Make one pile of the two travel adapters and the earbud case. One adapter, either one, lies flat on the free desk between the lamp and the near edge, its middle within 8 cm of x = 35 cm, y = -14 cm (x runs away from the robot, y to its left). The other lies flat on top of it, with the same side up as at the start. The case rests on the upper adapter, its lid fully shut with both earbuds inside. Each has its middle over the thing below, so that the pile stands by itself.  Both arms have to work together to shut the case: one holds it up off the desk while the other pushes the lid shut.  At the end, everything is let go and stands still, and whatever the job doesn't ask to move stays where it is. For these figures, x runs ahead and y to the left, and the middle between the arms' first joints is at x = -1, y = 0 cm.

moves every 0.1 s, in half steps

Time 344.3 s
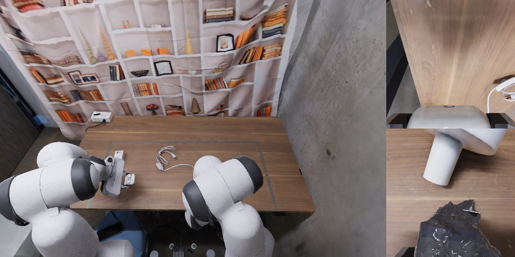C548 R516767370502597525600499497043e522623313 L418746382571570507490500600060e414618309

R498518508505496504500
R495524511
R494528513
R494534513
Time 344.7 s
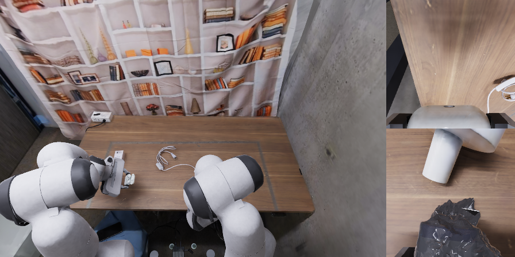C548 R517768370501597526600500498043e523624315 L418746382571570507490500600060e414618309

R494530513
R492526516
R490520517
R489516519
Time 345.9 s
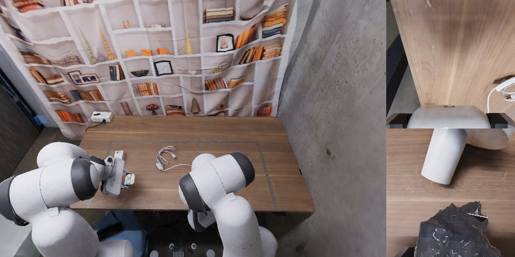C548 R516772372500596527600500499043e519628321 L418746382571570507490500600060e414618309

R499494497
R499494497
R499494497
R499494497
R499494497
R499494497
R499494497
R499494497
R499494497
R502494496
R502496496
R503498495
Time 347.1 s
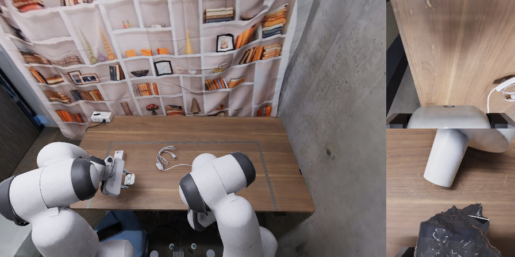C548 R515772372499596528600501499043e520628320 L418746382571571507490500600060e414618309

R503500493
R503500493
R503500495
hold
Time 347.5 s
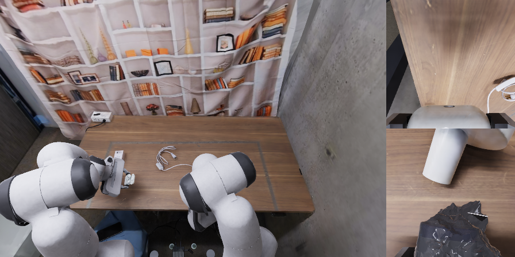C548 R516772371500596527600501499043e520628320 L418746382571571507490500600060e414618309

hold
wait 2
R501506498499500497504 L500500500500500500504
R501512494
R501514494
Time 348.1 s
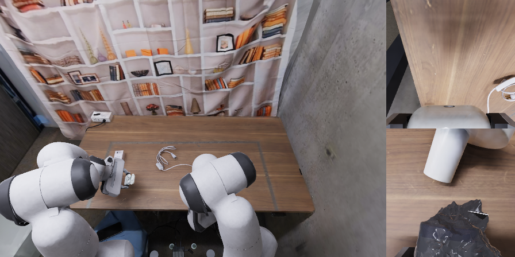C548 R515772371500596527600501499043e520627320 L418746382571571507490500600060e414618309

R502518496
R503516499
R502516501
R501516503501502498522
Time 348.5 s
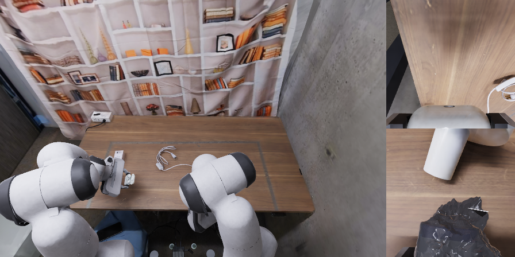C548 R516772370500596527600501499046e520627320 L418746382571571507490500600060e414618309

R501516503501502498522
R501516503501502498516
R501516503
R501516503
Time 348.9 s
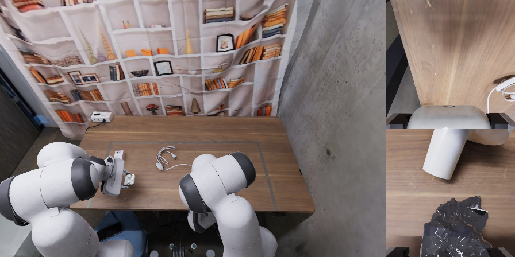C548 R516772370500597526600500499064e519628320 L418746382571571507490500600060e414618309

R500514504
R497510505
R497506507
R494480508502500501506
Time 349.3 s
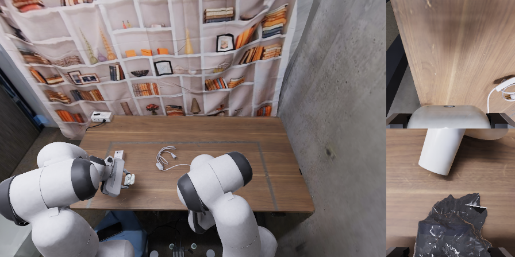C548 R516774369501596526600500498065e518629321 L418746382571571507490500600060e414618309

R494456508502500501506
R494426504501500503505 L518498500
R494398499 L537498497
R495388491496496505500 L548496496
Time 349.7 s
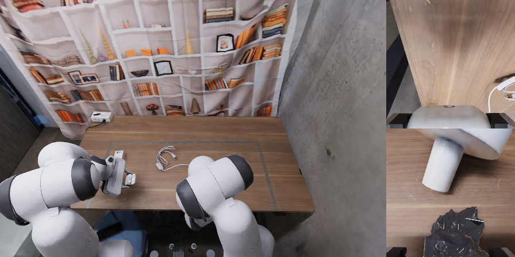C548 R516767374504595530600498496069e519625315 L420746382571570506491500600060e415618309

R482388472489490519500 L570494491
R468402450482486534500 L588492486
R472424442480486537500 L585488485
R475432444478486543494 L591482481
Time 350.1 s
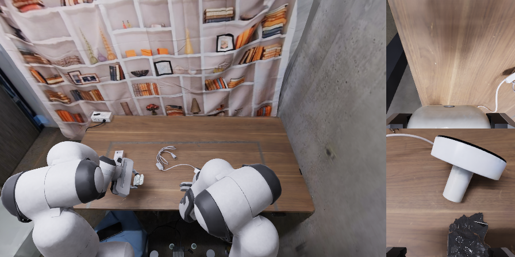C548 R511754373494596528600507498068e532617303 L431747382571570505492500600060e418618309

R476434449479484545494 L592476479
R477444451482484542487 L580476480
R464450450480482546487 L584476478
R456456448480482548487 L587476479
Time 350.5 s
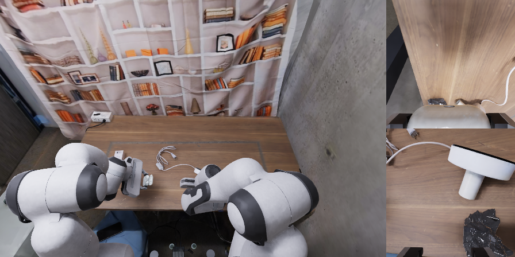C548 R508746372478595522597522501042e551615299 L444746381571570505492500600060e421617307

R455464450481482544487 L578478479
R449470458480480546487 L583478479
R443476466481480551487 L585478478
R447484473482480547489 L574478480
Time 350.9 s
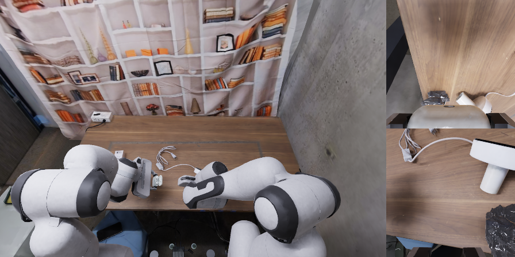C548 R502742370462591516592538503020e566617301 L457745379571570506492500600060e425616305

R440496487481480551487 L574480480
R434506500478478556492 L574478480
R427518510477476562496 L566480482
R425526513476476564494 L555480482
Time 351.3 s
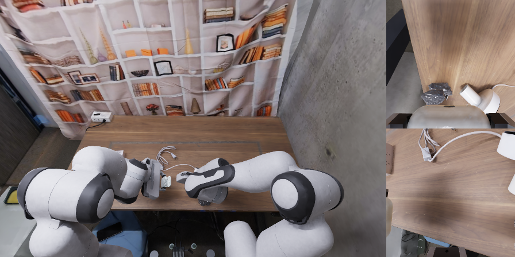C548 R496743375445583509584555506000e579625312 L468744378571570505492500600060e428616304

R436524501478480556500e618622596 L535482486
R436520494481482551500 L516482490
R441516490484482543500 L505484494
R443512491487482538500 L500484496
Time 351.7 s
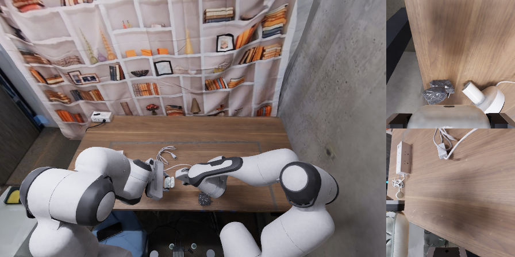C548 R490746378431572502572569505000e589637323 L471744377571571505493500600060e429616303

R448514489488484534500 L501484494
R456514486488484530500 L501484494
R458510480490486526500 L501484494
R460508477492486523500 L499486493
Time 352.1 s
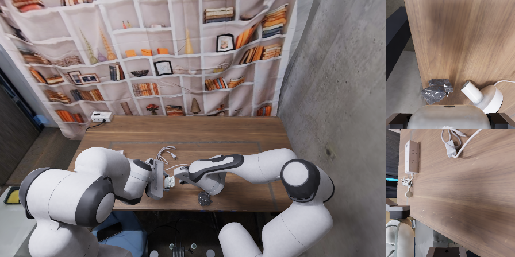C548 R486746380426567499567574504000e592643327 L472743377571570506491500600060e429616302

R461506475492488521500 L497488492
R462506473493488519500 L496492494
R464508474494488517500 L495498496
R471508473494488517500
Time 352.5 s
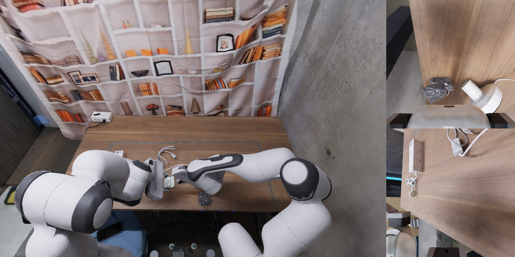C548 R483745380425566498565575505000e592644329 L471742376570571507490499600060e428615299

R477510474495490515500 L499504502
R482512474495490515500 L501504503
R483512474495490515500 L503502504
R483512474495490515500 L503502504
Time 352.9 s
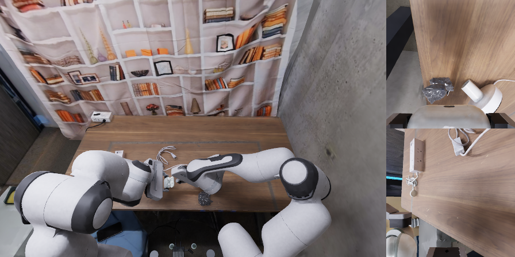C548 R482745380424565497565576505000e592645329 L471742376570571508490499599060e428615299

R483510474495490515500 L503502504
R482510476495492515500 L503502504
R484504482496494514500 L502502505
R486500487496496509500 L502502505
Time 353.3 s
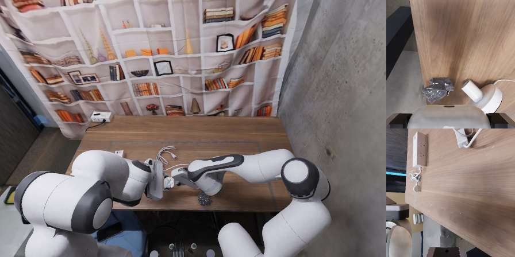C548 R481747377421561493561579506000e594648331 L471742376570571508490499599060e428615299

R491498491497498505500 L502502505
R496496498 L500502504
L501504503
R505498503 L501504503
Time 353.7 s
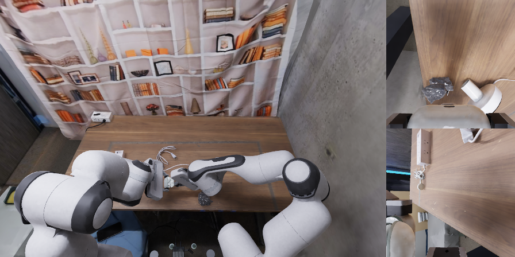C548 R479747377420559492559581505000e596651332 L471742376570571508490499599060e428615299

R505498503 L501504503
R505498503 L501504503
R504500500
R504500500
R504500500
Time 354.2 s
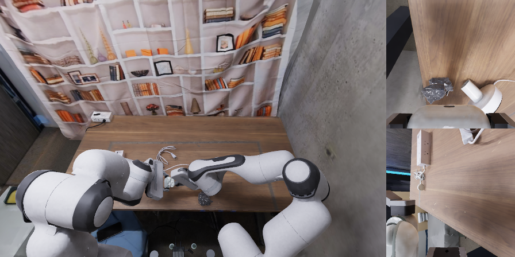C548 R479747377420559493559581505000e596651332 L471742376570571507490500599060e428615300

R504500500
R504500500
R503500499
hold
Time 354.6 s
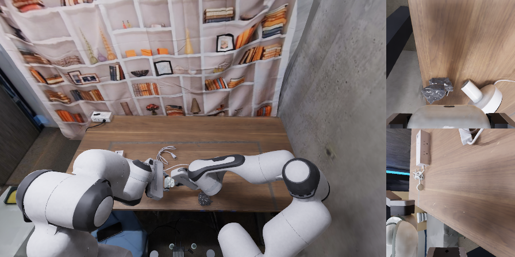C548 R480747377420560493559580506000e596650331 L471742376570571507490500599060e428615300

hold
hold
hold
hold
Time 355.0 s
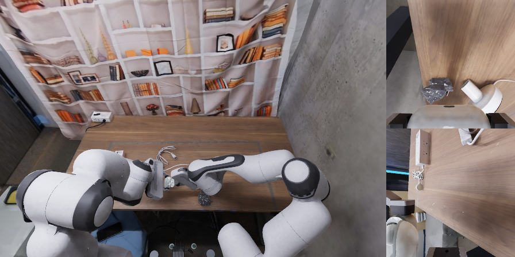C548 R480747377421560493560580506000e595649331 L471742376570571507490500600060e428615300

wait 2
R495494497
R488486497
R488478497
R492474498
R496472498
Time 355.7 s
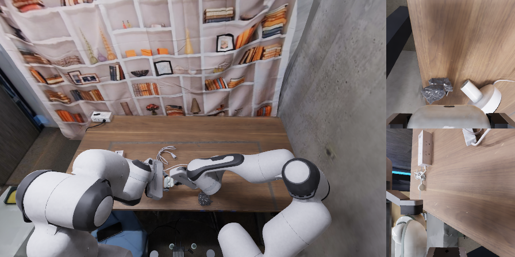C548 R479744377420560493560580506000e594648331 L471742377570571508490499599060e428615300

R497468496
R495468496 L504498495
R491470496 L504498495
R489476495 L504500497
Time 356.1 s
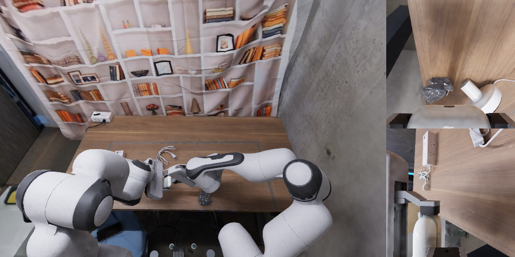C548 R477740377420560492559580506000e594646329 L471742377571570507490500599060e428615300

R489484495
R491488496
R487490494
R485494495
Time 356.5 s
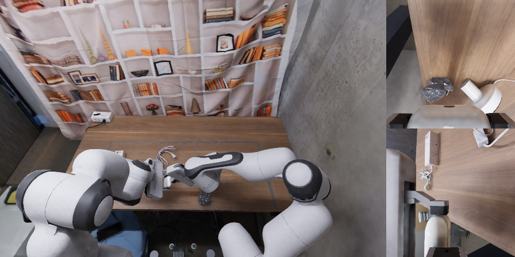C548 R475738377420560492560580506000e593645329 L471742377571570507490500599060e428615300

R483496494
R485496495
R485498495
R485498495
R486498496
R486498496
R486498496
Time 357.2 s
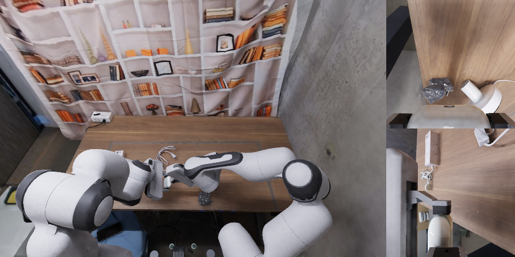C548 R475737377420560492559580506000e593645329 L471743376571570507490500600060e428615300

R486498496
R490500498
R492500498 L503496499
R494500499 L504496500
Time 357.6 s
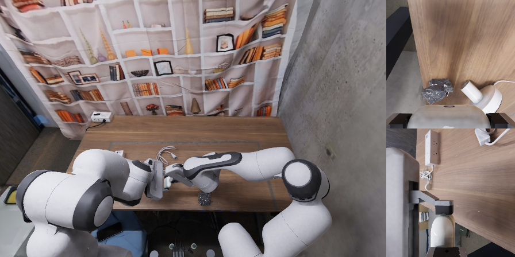C548 R474737377420560492560580505000e592644329 L471743376570571507490500599060e428615300

R494500499 L504496500
R513484500 L504496500500500500508
R532468502 L504496500
R561462498 L519502498497496505500
R590464496501502498500 L529508500495488511500
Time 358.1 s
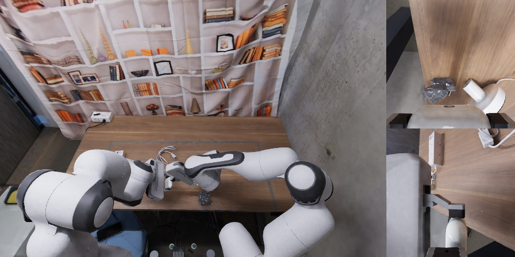C548 R476733377420559492559581506000e594642325 L473743375570571506491500600060e429615300

R612474493500502496500 L534514503491482514500
R621486487501502489500 L540518504490476517500
R620494484502502486500 L542522504489472519500
R619500483504500482500 L541526506488470521500
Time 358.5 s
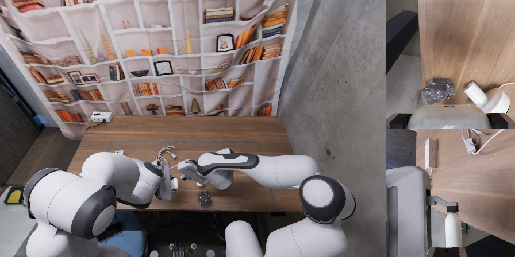C548 R491729376421561493561579503000e599637310 L480743374562578509483502599060e432615299

R589504485505500485500 L527526508489476515500
R588504486505500485500 L525530512488476516500
R591504485504500482500 L522534515487472518500
R604502485505500480500 L526536515486470520500
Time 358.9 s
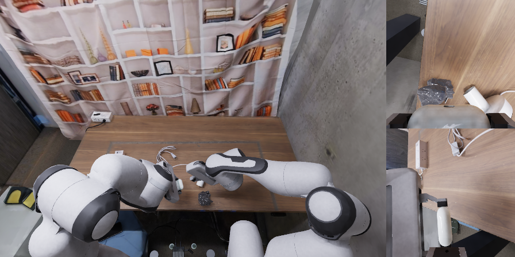C548 R502729375425566494566575503000e598633300 L486745373555583512473504596060e435616300

R587502488504500482500 L521532512488478516500
R592504488504502482500 L523532513488478516500
R595504487503502479500 L522532515486476520500
R604502485504502478500 L524534514485472522500
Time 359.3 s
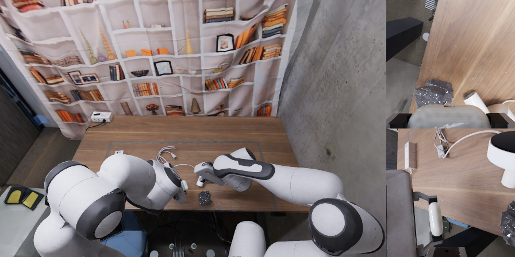C548 R514730373431572495572570503000e597629290 L491747373546588512464506593060e438617303

R586502487504502482500 L518532513490478517500
R590502487505502480500 L521532512490478517500
R595502487503502479500e476484433 L521534512489476519500
R606500486503502475500 L523534513487472523500
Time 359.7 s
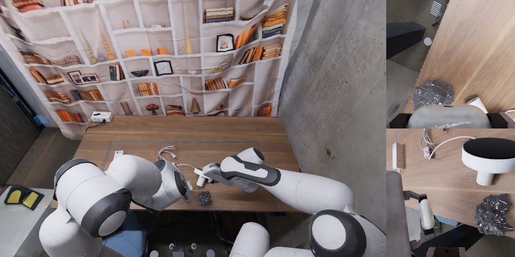C548 R525730372436577496577564502000e594627281 L496748372537592511455507589060e441618305

R587500490503502479500 L513532515490478517500
R591500490503502479500 L513534515490478517500
R595500487505500480500 L513534515491476520500
R606500486504502478500 L519536516490472522500
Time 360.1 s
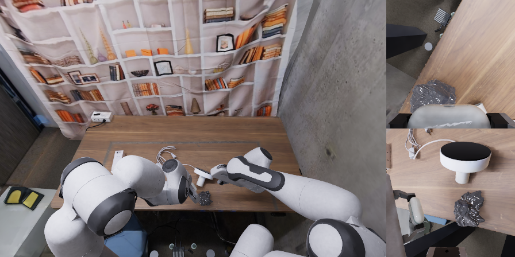C548 R537730370443582497582557501000e590625275 L501750372527596510446506584060e444619306

R587498490504502482500 L513532515491478515500
R591496490504502482500 L520536514489476519500
R597496491504500482500 L524540516485474522500
R595496492504500482500 L523540517486472524500
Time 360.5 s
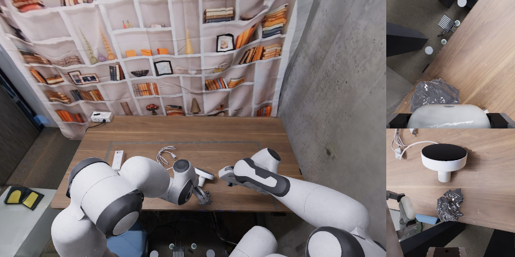C548 R547730368449586498586551500000e588625269 L506752371518598508437505578060e448621306

R601494492504500482500 L536548517485470526500
R597492495506500483500 L540554519486470529500
R583490497505498485500 L533554520488472525500
R572490498506496487500 L526558525492478523500
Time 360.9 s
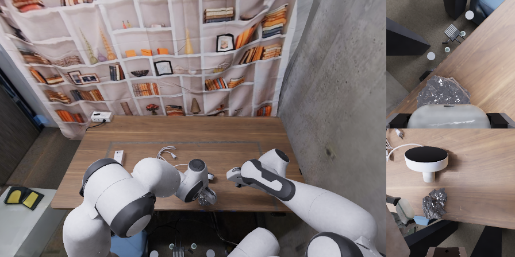C548 R557730367453588499588547498000e587624265 L514756369507600503428503569060e455624307

R561492498505494489500 L513558528494484517500
R554492499504494491500 L502556528496488514500
R550494497504494491500 L496552527497488512500
R547494498504494491500 L492544527497490512500
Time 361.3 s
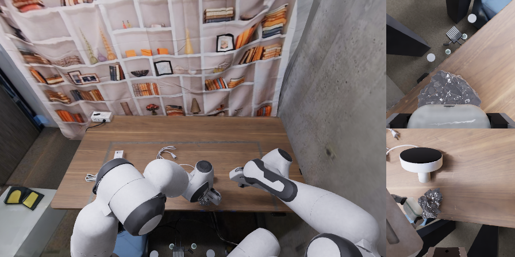C548 R560730367455589499589545497000e586624264 L518762369503600501425502566060e461628310

R543494498506494492500 L489538524498492510500
R538494498505492494500 L486536524498494508500
R536494499505492494500 L484536524499494506500
R535494501505492494500 L483538523499494506500
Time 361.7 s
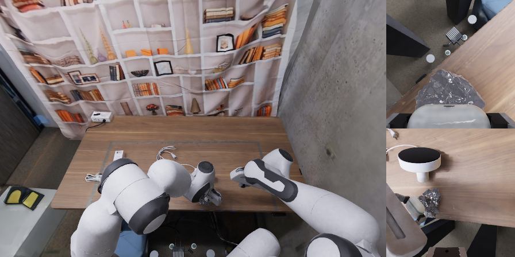C548 R561730367455589499589545497000e586624264 L518764370502600500425501566060e463630311

R535494501505494494500 L483536523499494506500
R530496501504494495500 L483532523500494504500
R521496499 L484526524500494504500
R509498500 L485522522501494503500
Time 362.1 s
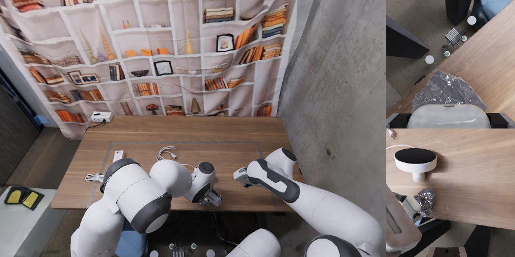C548 R566729367457591500591543501000e585624263 L518766370501600500425501566060e464631312

L485520522501494503500
R496502500 L485520522501494503500
R496502500 L485518522501494503500
R496502500 L489514519
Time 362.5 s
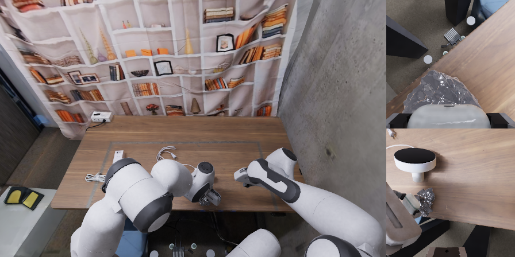C548 R566729367458591500591542501000e585624263 L517768371500600500424500565060e465632313

R496502500 L492508512
R496502500 L498502504
R496502500
R496502500 L502496496
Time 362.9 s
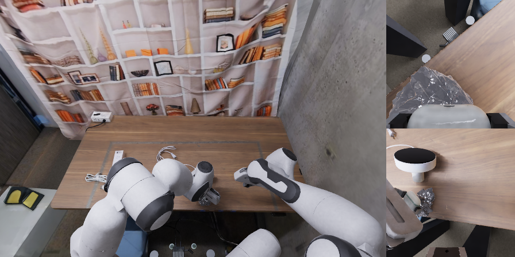C548 R566729367458591500591542501000e585624263 L516769373500600500423500564060e466633314

R496502500 L502496496
R496502500 L500496496
L500496496
L500496496
L500496496
L500496496
L500496496
L500496496
L499496497
L499496497
L499496497
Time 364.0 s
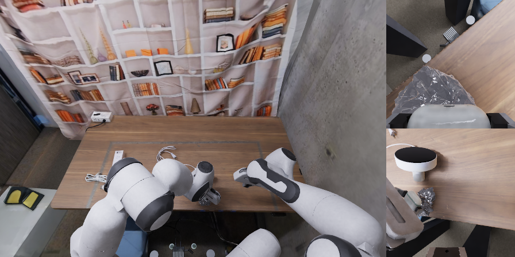C548 R565729367458591499591542501000e585624263 L517769373500600500423500564060e466633314

L497498496
L497498496
L497500496
L497500496
L497506496
L498510499
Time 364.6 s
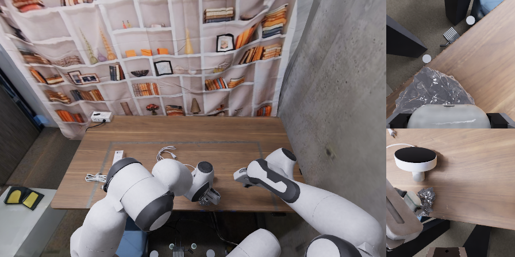C548 R566729367457591499591543501000e585624263 L516769372500600500423500564060e466633313

L498514499
L499516502
L501514503
L502514505
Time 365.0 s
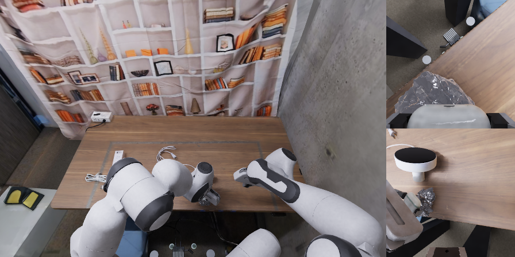C548 R566729367458591499591542501000e585624263 L516769372499600500423500564060e466633313

L504512506502500501518
L504512506502500501518
L504512506502500501513
L504512506
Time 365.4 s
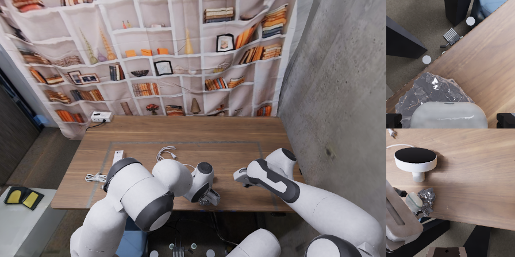C548 R566729367458591500591542501000e585624263 L516769372499600500423500564079e466633313

L502512505
L502512505
L502488505
L502460505
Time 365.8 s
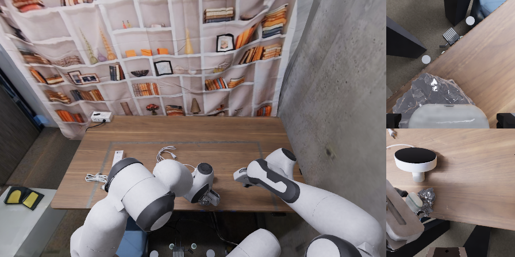C548 R566729367458591500591542501000e585624263 L516770372499600500423499564079e466633313

L507424512
L512394517
L517386521
L519390525
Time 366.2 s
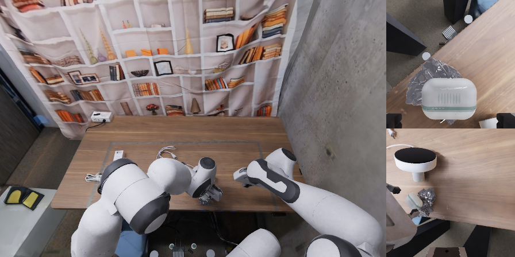C548 R565729367458591499591542501000e585624263 L519760375500600502423498564079e463630311

L516414523
L512438521
L506462512
L500478504
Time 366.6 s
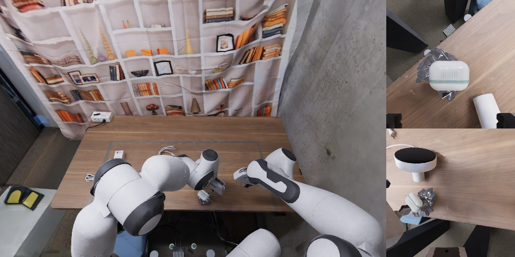C548 R565729367458591499591542501000e585624263 L522751378500600502423499564079e460627309

L497484501
L495488497
L495488497
L496488498
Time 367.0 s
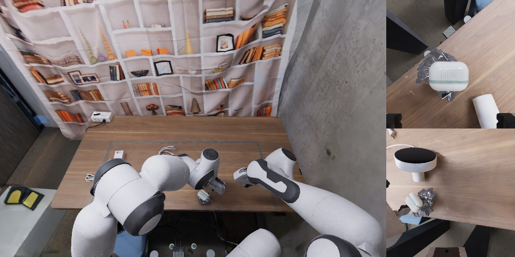C548 R565729367458591499591542501000e585624263 L521751378499600501423499564079e460627309

L498488499
L498490499
L499492497
L499496497
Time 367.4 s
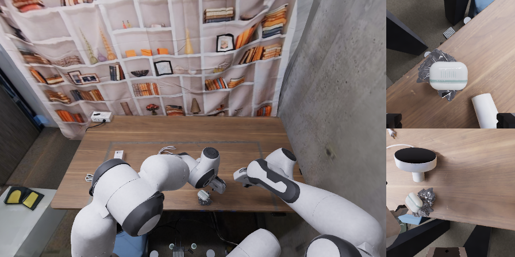C548 R565729367458591499591542501000e585624263 L521750378499600500423499564079e459627309

hold
hold
L496504498
L496504498
